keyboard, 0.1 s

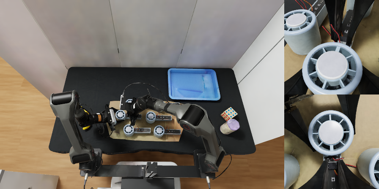R -81 956 360, -43 90 3, 4 -1 100, 10. L -130 984 362, 80 52 28, 31 4 -95, 59. Camera 1013, 0 89 46, 100 0 0

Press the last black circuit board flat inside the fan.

R> z13 L> x41
